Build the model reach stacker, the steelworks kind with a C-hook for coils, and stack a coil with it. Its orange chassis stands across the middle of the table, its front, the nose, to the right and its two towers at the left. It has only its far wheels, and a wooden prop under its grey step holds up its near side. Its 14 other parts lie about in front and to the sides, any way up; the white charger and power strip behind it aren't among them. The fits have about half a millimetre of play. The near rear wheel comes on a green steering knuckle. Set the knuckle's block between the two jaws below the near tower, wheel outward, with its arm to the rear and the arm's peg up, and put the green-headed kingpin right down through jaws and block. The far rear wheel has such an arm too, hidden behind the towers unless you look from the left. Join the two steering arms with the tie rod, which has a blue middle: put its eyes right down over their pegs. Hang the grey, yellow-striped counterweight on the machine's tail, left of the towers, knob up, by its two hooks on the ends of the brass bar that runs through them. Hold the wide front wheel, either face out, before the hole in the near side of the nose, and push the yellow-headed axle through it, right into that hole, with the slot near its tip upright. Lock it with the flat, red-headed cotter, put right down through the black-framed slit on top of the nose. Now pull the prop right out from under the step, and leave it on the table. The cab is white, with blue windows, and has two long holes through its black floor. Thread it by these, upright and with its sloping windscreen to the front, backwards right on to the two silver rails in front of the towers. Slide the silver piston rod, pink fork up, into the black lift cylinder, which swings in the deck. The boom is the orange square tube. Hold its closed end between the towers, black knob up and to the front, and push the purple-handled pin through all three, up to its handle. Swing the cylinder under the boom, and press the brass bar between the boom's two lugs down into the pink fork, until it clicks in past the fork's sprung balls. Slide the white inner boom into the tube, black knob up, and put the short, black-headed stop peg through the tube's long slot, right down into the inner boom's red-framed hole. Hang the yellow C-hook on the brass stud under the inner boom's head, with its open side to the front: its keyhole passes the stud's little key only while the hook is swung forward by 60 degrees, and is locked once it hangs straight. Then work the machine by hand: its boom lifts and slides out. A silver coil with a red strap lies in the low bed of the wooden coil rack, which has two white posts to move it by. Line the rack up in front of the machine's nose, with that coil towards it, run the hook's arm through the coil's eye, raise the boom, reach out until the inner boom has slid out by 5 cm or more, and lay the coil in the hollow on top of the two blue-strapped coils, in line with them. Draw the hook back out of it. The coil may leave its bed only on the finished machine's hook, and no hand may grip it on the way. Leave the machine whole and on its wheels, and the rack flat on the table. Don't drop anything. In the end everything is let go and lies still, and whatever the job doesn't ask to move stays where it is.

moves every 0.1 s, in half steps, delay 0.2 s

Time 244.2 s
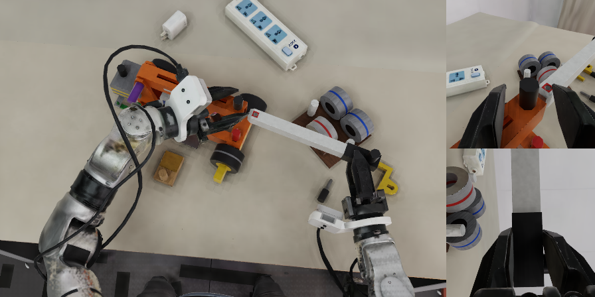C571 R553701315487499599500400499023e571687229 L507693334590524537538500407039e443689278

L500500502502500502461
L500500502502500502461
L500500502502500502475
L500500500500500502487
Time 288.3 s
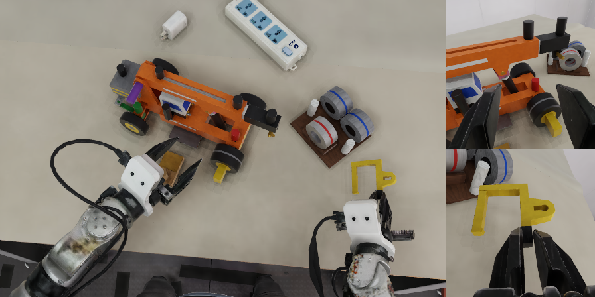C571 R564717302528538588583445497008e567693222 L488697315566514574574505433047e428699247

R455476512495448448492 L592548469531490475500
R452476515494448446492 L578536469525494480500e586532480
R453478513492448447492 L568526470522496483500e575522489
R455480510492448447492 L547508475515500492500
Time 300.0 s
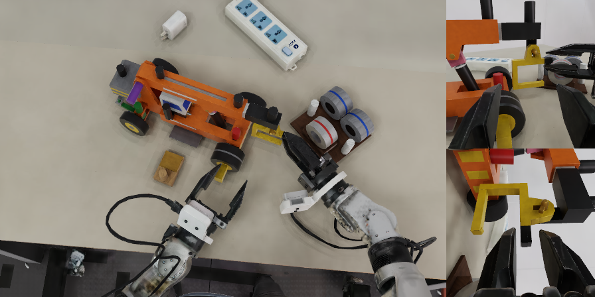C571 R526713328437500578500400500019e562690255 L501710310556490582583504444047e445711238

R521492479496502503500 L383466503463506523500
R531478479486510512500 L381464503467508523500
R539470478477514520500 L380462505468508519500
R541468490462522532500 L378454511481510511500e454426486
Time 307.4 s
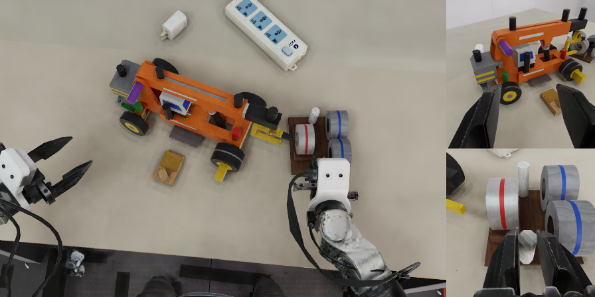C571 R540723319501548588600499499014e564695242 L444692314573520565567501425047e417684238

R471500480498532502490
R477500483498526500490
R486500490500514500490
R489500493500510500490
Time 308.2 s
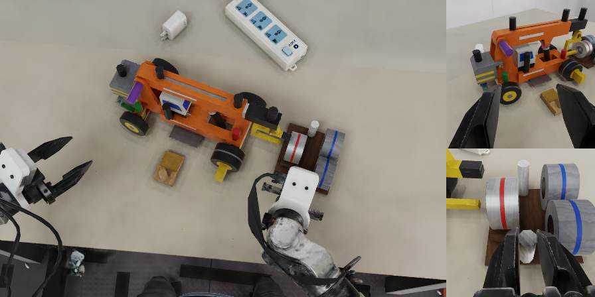C571 R532723314529549582594499467014e552704245 L444692314573520565567501425047e417684238

R485502494500508502490
R488500498
R492500499
R494500499
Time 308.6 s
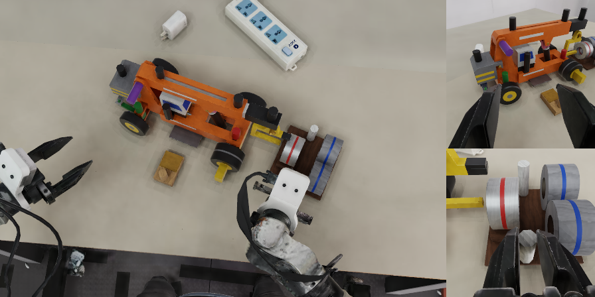C571 R530723313536549580591499459014e547706246 L444692314573520565567501425047e417684238

R494500499
R494500499
R494500499
R494500499
R496500501
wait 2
R500500500500500502514 L510502517495490495500
R500500500500500502512 L523504531493478491500
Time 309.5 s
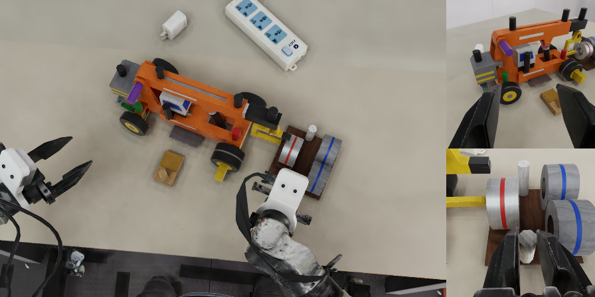C571 R529724313535549580592499460014e547706246 L444692314573520565567501425047e417685239

R499494492500502500509 L539508547488468486496
R496486484 L548512556483460482500
R495482479500500500500 L551516561479458481494
R493480479500496500500e492508485 L553520561479458481495
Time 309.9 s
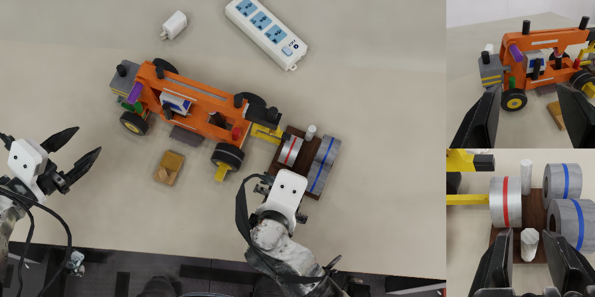C571 R528723312534549580592500461024e547707245 L448692321563519575577495436046e418686241

R493464481498488500500e503502490 L541520547482466486500
R498446484498480500500 L533522530484476490500
R504434497494462503500 L518514514492488497500
R501432510493446507500 L513506504
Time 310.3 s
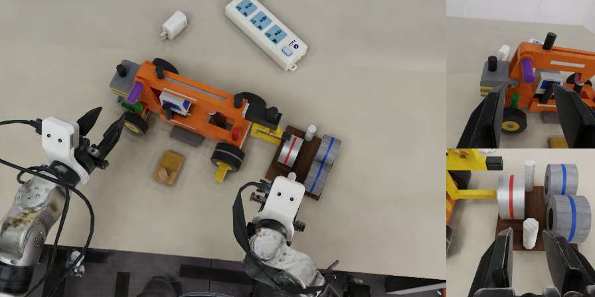C571 R526719308529550581594500466024e548707244 L455694331545522586589482458041e422692248

R501438520491434507500 L508502501
R497444525491430509500 L508498501
R498450529493430507500e557428518 L508498501
R501454532495430505500 L506498501
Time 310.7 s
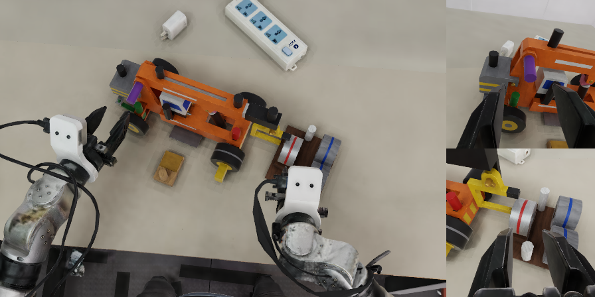C571 R528708310501554584600500498024e559698247 L456696332542524588590480462040e423693249

R499456536497430505500 L504498499
R508458541500434500500
R506466544502436500505
R506472544506436499505
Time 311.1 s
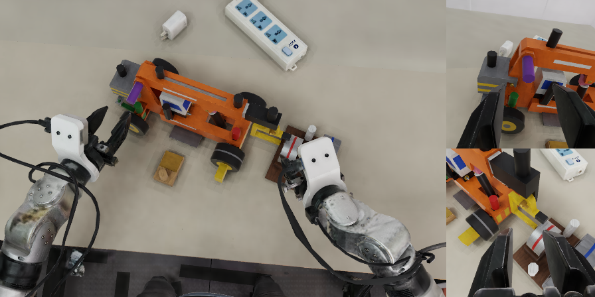C571 R525700315461556573589505544024e567685251 L456695332542524587590480462040e423693249

R504480544508442501510
R504482544512446500508
R504484540512454500510
R505484538512458500507
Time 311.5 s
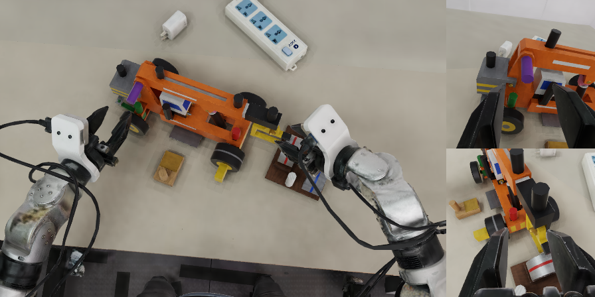C571 R523697321433554552564505577034e567677258 L457695332542524587590480462040e423693249

R507484533512466502508
R510484529512474502505
R513486520508488501500
R510486515506496499500
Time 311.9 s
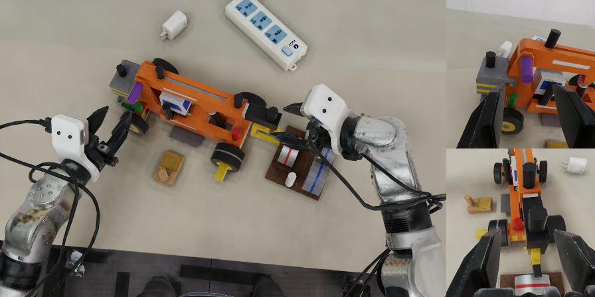C571 R521696326420550533540502592045e561675265 L457695332543524587590480462040e423693249

R510484511
R507482509506502501500
R507480509506502501500
R505480509506504501500
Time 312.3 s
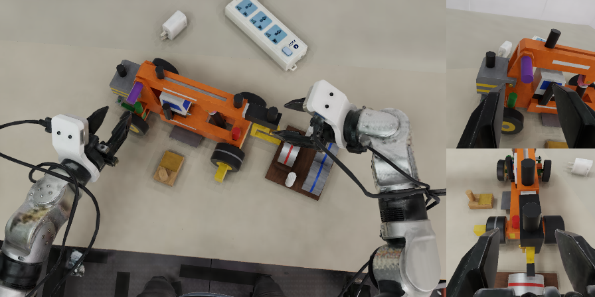C571 R522697327419551530536502593046e559674267 L457695332543524587590480462040e423693249

R505484509504504501500
R503488506
R503492504
hold
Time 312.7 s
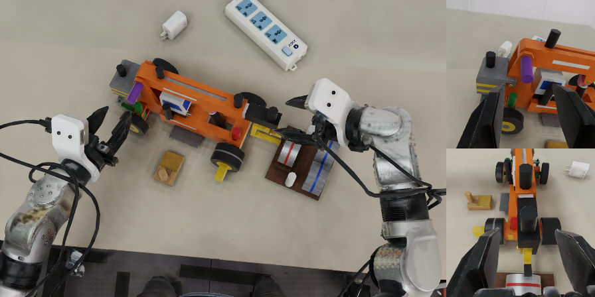C571 R522695328419550531536500593046e559674268 L457695332543524587590480462040e423693249

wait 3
L508508517
L517516532
L517524536
L510526529
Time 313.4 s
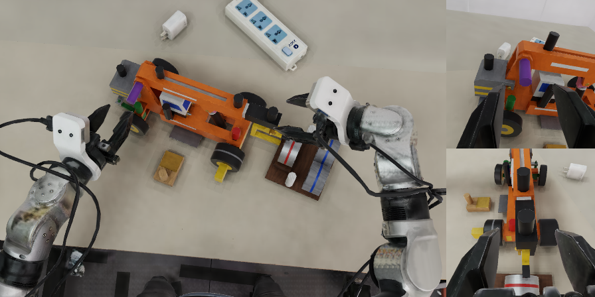C571 R522694328419550532536500593046e559674268 L458695334543523587590479461040e424694251

L509522523
L509516521
L507514517
L504512514
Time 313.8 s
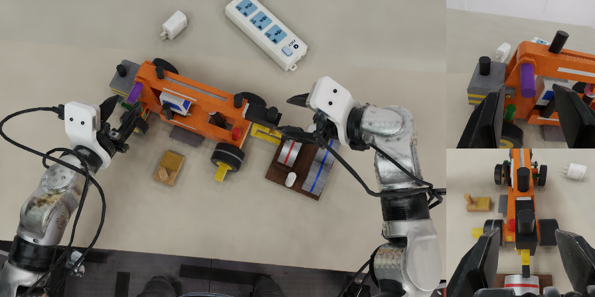C571 R522694328419550532536500593046e559674268 L460698339543523587590479461040e427695256

L506508513
L508506515
L508506515
L506506511
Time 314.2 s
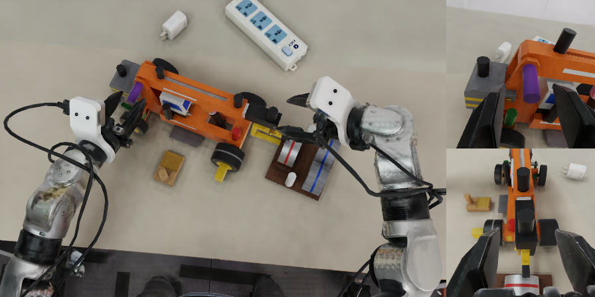C571 R522694328419550532536500593046e559674268 L461700341543524587590479462040e428696258

L503504506
hold
L502498502502500500460
L502498502502500500460
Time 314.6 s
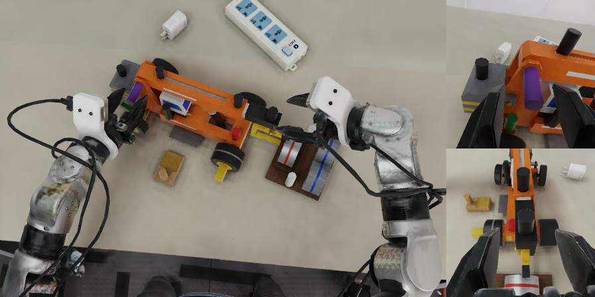C571 R522694328419550532536500593046e559674268 L462701343543524587590479462040e429696259

L502498502500500500475
L502500500500502500488
L500500500500500500488
L500500500500500500488
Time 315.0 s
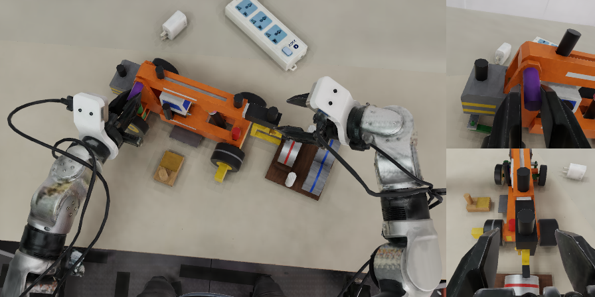C571 R522694328419550532536500593046e558674268 L462700343543524587590479462014e429696259

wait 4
R485514506
R471524512
R470530514
R475530512
R479526511
R483522508
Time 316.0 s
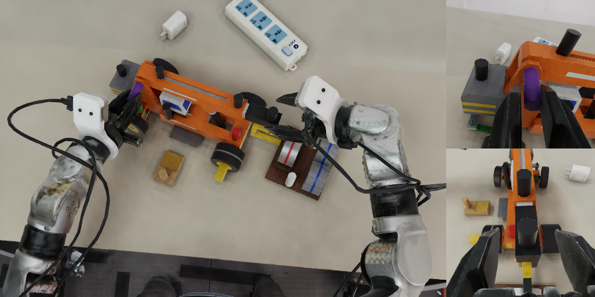C571 R518697330419549532536501593046e556675269 L462700343543524587590479462014e429696259

R487518508
R488514504
R486514504
R486514504
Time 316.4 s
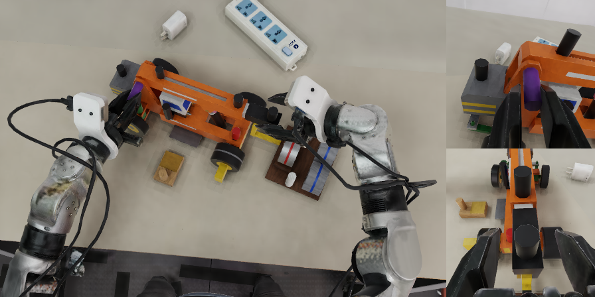C571 R515700331419549532537501593046e554676271 L462700343543524587590479462014e429696259

R484514504
R488510504
R492508501
R498506500
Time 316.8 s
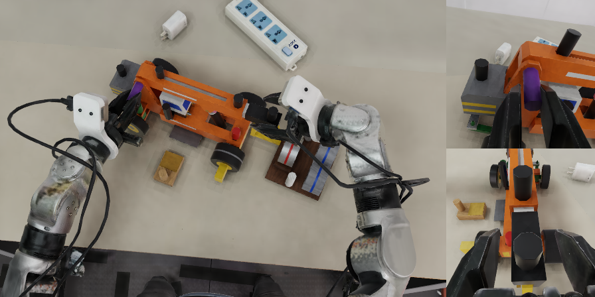C571 R513702332419549532537501593046e552677271 L462700343543524587590479462014e429696259

R498506498502500498462
R496506499502500498462
R495506497502498498475
R500506502500500498486
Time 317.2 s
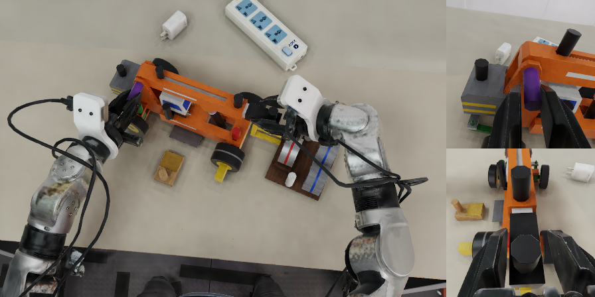C571 R513702332419549532537500593028e552677272 L462700343543524587590479462014e429696259

R500506502500500498486
R502504500500502498486
R502504500
hold
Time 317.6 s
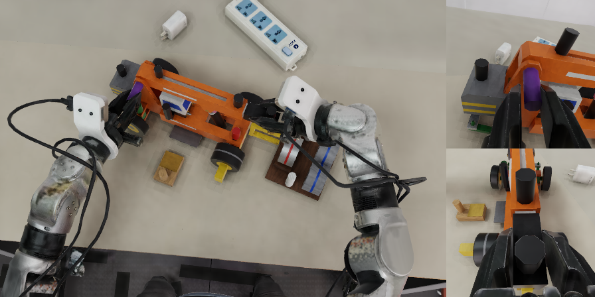C571 R512702332419549532536499593023e552677272 L462700343543524587590479462014e429696259

R502504500
R502504500
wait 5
R500500498
R499498496496502501490
R505498493
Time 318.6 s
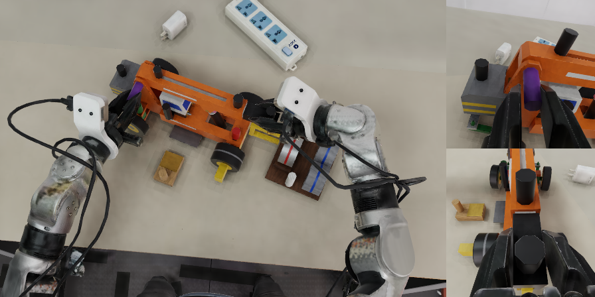C571 R512702332419549532536499593023e552677271 L462700343543524587590479462014e429696259

R509498493
R517498490
R525498488
R530498486
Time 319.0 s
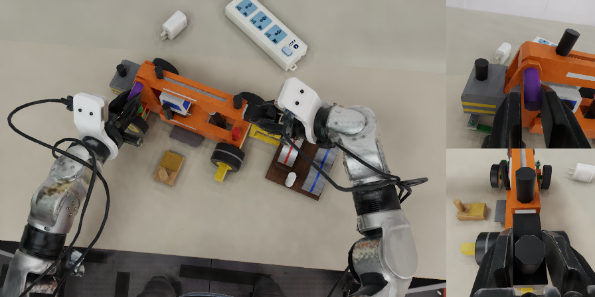C571 R513702331419549533537500593023e553677271 L462700343543524587590479462014e429696259

R528498486
R522496487
R519496489
R517496492
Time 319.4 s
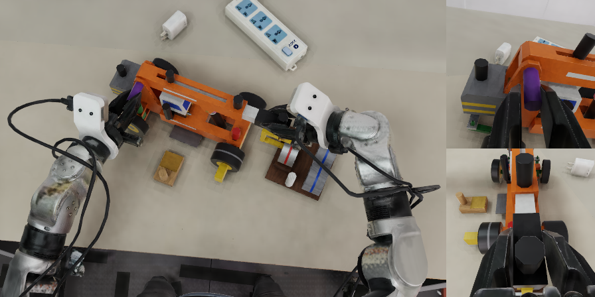C571 R517702329420550533538500593023e556677269 L462700343543524587590479462014e429696259

R517496492
R515496492
R513496492
R513496492
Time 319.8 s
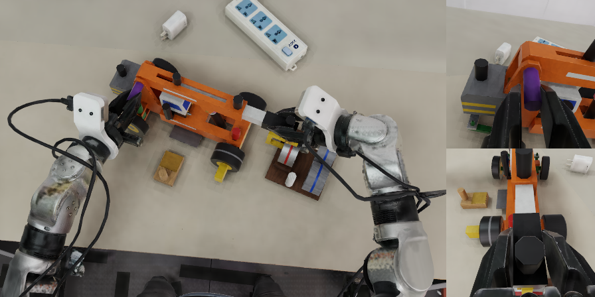C571 R520702328420550533538500593023e558677267 L462700343543524587590479462014e429696259

R511496494
R507496495
R504496497
R504496497
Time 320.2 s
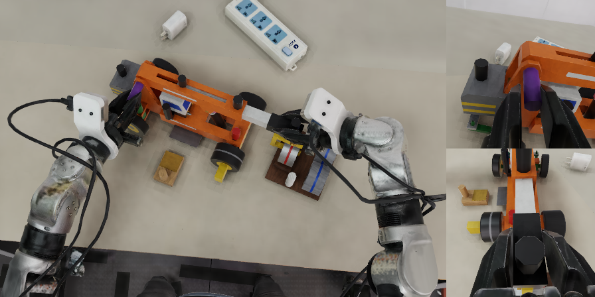C571 R522702327420550533538500593023e559677266 L462700343543524587590479462014e429696259

R504496497
R502496498
R502496498
hold
hold
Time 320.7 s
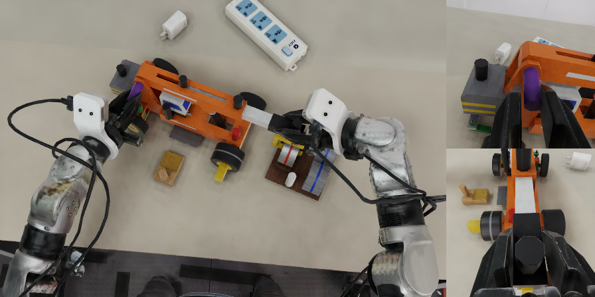C571 R522702327420550533538500593023e559677266 L462700343543524587590479462014e429696259

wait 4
R500494500
R500492500500500498490
R498484500499500494490
R494476501497500490490
R492470501496500486490
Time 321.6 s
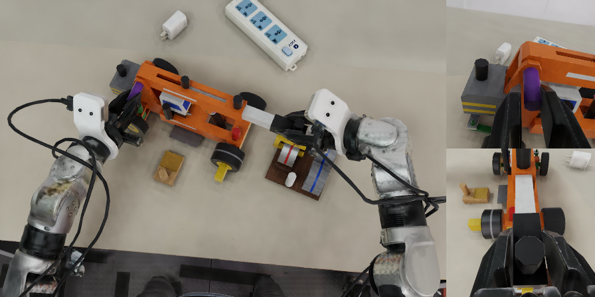C571 R523701327420550532538501593023e559677266 L462700343543524587590479462014e429696259

R490466501496498486490
R490462503496498484490
R490460503496498484490
R490462501496498484490
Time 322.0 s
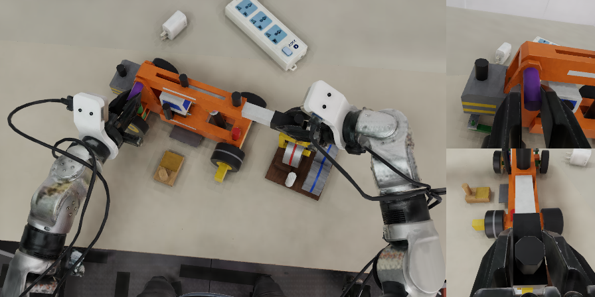C571 R523697327424557531538502592023e559673267 L462700343543524587590479462014e429696259

R492466501496498486490
R494470501496498488490
R498474500499500490490
R506482497
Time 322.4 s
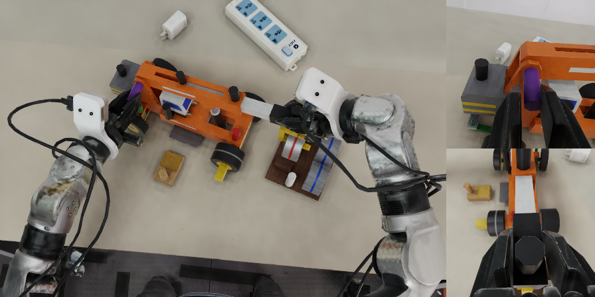C571 R522691327429564528538501592023e558667269 L462700343543524587590479462014e429696259

R511486494
R521488491
R527490490502500502490
R531492488
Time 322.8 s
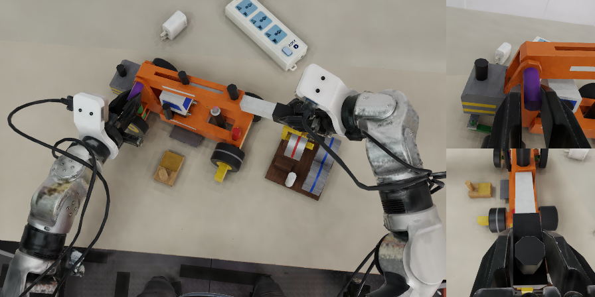C571 R524689326431567528538501592023e558665269 L462700343543524587590479462014e429696259

R529492488
R519492491
R515490492505498503490
R515490494
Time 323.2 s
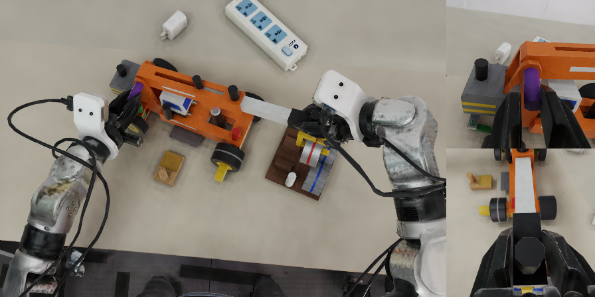C571 R529689324431567528539502592023e561665267 L462700343543524587590479462014e429696259

R515490494
R510490497
R512490496
R512490496
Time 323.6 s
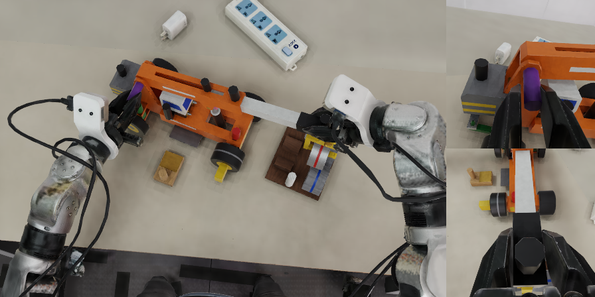C571 R532689322431566528539501592023e563665265 L462700343543524587590479462014e429696259

R510488497
R506490499
R506490499505500503490
R502490500
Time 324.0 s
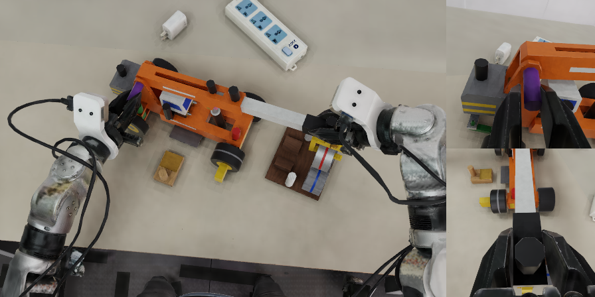C571 R534689322431566528539501592023e564665264 L462700343543524587590479462014e429696259

R500488500
R496488503
R496488503
R496488503
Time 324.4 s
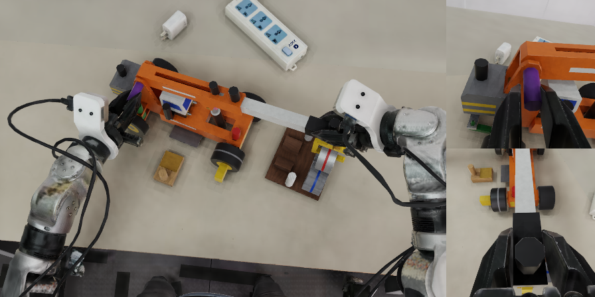C571 R535689321430566528539501592023e565665263 L462700343543524587590479462014e429696259

R496488503
R496488503
R496490503
R496492503
R496492501
R496494501
R496494501
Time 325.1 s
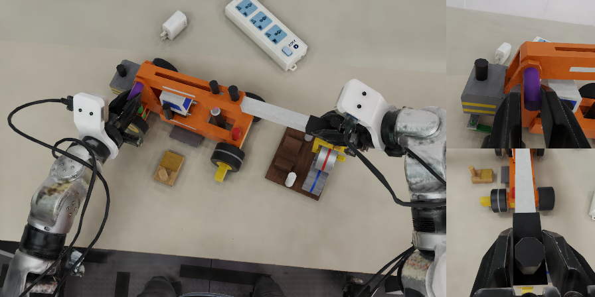C571 R535689321430565529539501592023e565665263 L462700343543524587590479462014e429696259

R496494501
R498496500
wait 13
R502500500502500502490
R502504500
R502506500
R502510500501500504490
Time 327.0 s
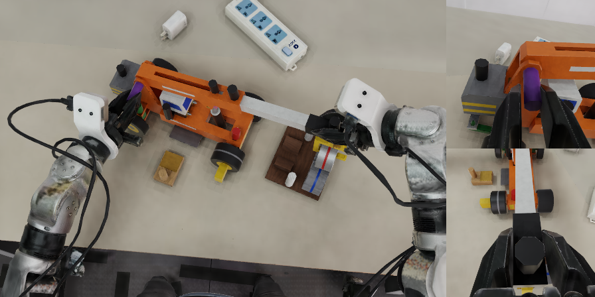C571 R535688321429565529538500592023e565665263 L462700343543524587590479462014e429696259

R502514500501500506490
R502518500501500508490
R502518500501500506490
R500514500501500506490
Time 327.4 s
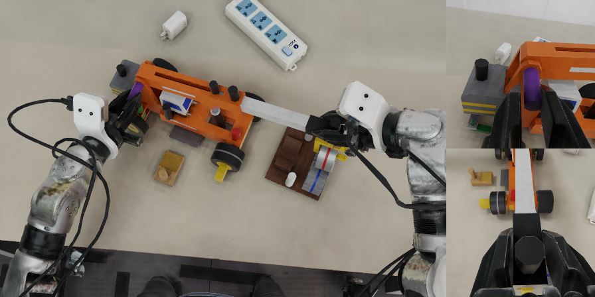C571 R535689321428563530538500592023e565666262 L462700343543524587590479462014e429696259

R500514500
R500512500
R500510500
R500508498
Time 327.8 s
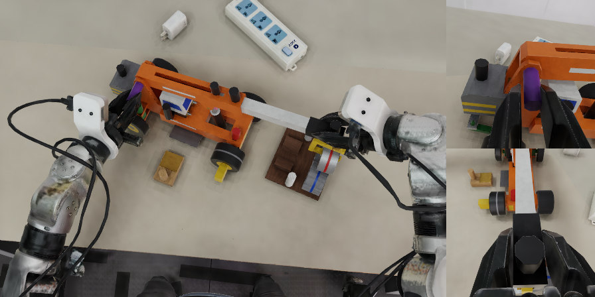C571 R536691321426560531538500593023e565668262 L462700343543524587590479462014e429696259

R500508498
R500508498
R500508498
R500508498
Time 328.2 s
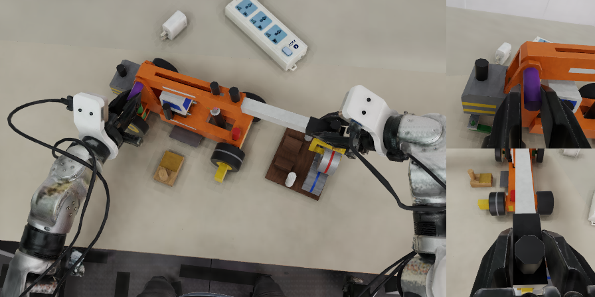C571 R536691321426560531538499593023e565668262 L462700343543524587590479462014e429696259

R500506498
R500506500
R500504500
R502504500
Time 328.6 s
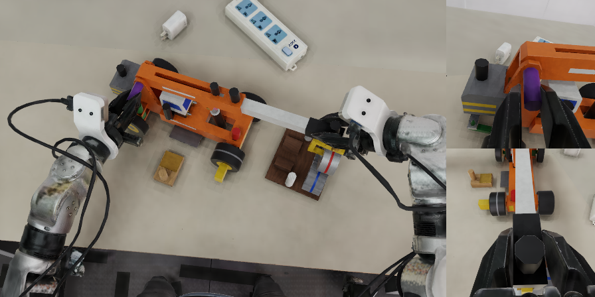C571 R535691321426560530538500593023e565669262 L462700343543524587590479462014e429696259

R502504500
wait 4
R502500500
R506500497
R507500495
R507498495
R506496497
R506494497500502498490
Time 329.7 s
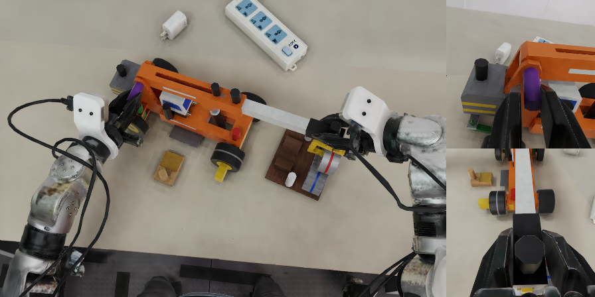C571 R536692321426560530538500592023e566669262 L462700343543524587590479462014e429696259

R504490499
R504484499497502494490
R502480500497500494490
R502482500499500492490
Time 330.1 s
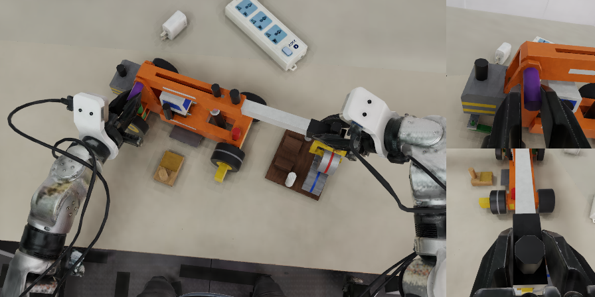C571 R536691321426561530538500592023e566668261 L462700343543524587590479462014e429696259

R504484499
R504488499
R504490501
R502492502
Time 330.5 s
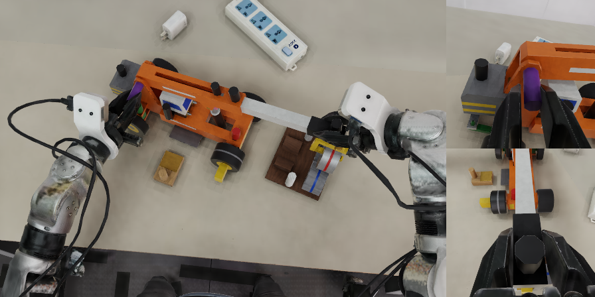C571 R536689321428563530538500592023e565666262 L462700343543524587590479462014e429696259

R502492502500500498490e500484500
R498494502e500484500
R496496501
R496498501
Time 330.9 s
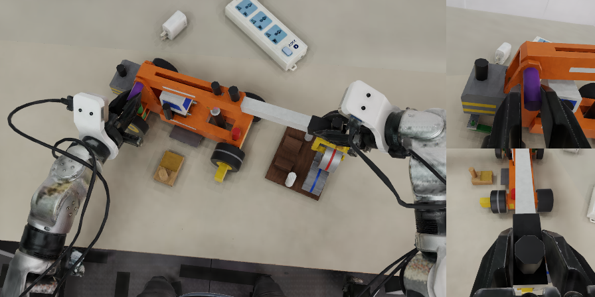C571 R536688321429564529538500592023e565665262 L462700343543524587590479462014e429696259

R494498501
R494498503
R494498503
R494498503
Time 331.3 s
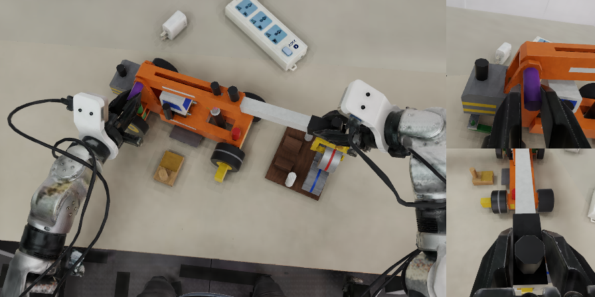C571 R536688321429564529538501592023e565664262 L462700343543524587590479462014e429696259

R494498503
R494498503
R496498501
hold
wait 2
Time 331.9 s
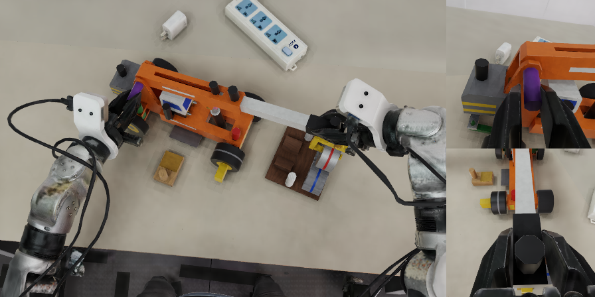C571 R535688321429564529538500592023e565664263 L462700343543524587590479462014e429696259

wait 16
R500502500
R500504500
R500506502502502502490
R500512502
R500516500503502504490
R502514500503500506490
R502516500503500506490
R502514502
